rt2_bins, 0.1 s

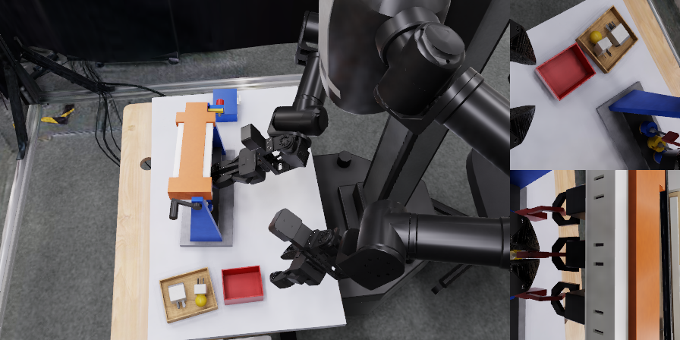R 377 79 142, 87 -8 -49, -9 -100 0, 7. L 223 355 192, 41 -29 -87, -58 -82 0, 44. Camera 312 724 1192, -5 -53 -85, -99 10 0

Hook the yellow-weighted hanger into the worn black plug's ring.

0 128 128 128 128 129 127 198 128 128 128 128 128 128 132
